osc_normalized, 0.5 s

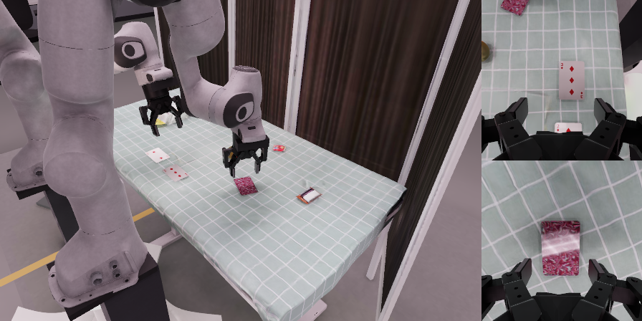R 436 -212 52, 0 1 -100, -92 39 0, 68. L 316 36 137, 1 -38 -93, -100 -3 0, 76. Camera -114 -869 679, 52 64 -56, 78 -63 0

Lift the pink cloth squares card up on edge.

[0.000, 0.000, 0.000, 0.000, 0.000, 0.000, -0.59, 0.019, 0.024, 0.050, -0.066, -0.004, 0.001, -0.79]
